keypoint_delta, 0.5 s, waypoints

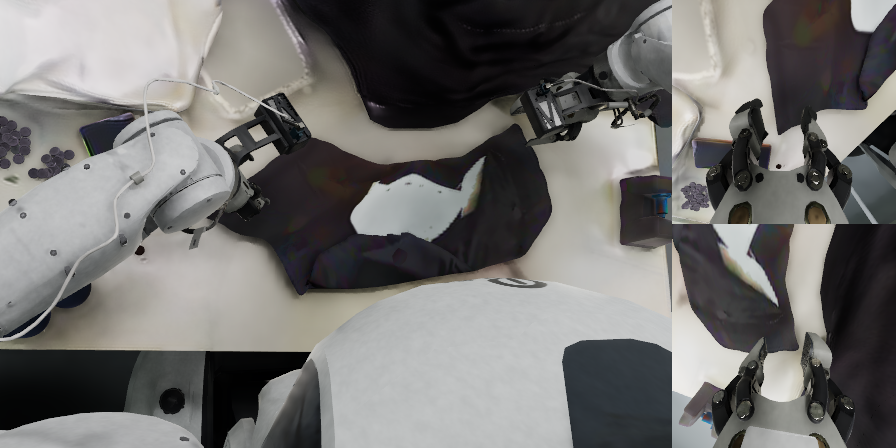R 530 786 318, -34 92 -20, -34 8 94, 49. L 87 783 194, 40 89 19, 57 -8 -82, 49. Camera 858, 26 95 18, 96 -26 0

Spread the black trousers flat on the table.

R512558511495492486487495492 L483560492519489511511490517
